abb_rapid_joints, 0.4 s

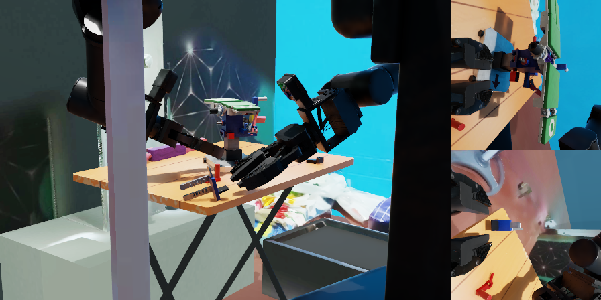R joints -21 -29 93 -107 -25 15 -21, 151 175 34, 30 81 -50, 94 -35 0, 37. L joints -48 41 -96 -56 44 -38 -53, 354 87 48, -12 -90 -42, -99 14 -1, 20. Camera -696 858 311, 78 -60 -20, -61 -79 0
T_ROB_R: MoveAbsJ [-21.1,-29.2,93.4,-107.1,-24.7,15.2,-20.8], vmax, fine, tool0;
T_ROB_R: g_MoveTo 36.7;
T_ROB_L: MoveAbsJ [-47.7,41.1,-95.7,-56.3,44.4,-38.3,-52.7], vmax, fine, tool0;
T_ROB_L: g_MoveTo 19.7;

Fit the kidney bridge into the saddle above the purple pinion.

T_ROB_R: MoveAbsJ [-21.3,-25.5,92.7,-102.9,-25.0,14.9,-19.9], vmax, fine, tool0;
T_ROB_R: g_MoveTo 34.8;
T_ROB_L: g_MoveTo 20.1;
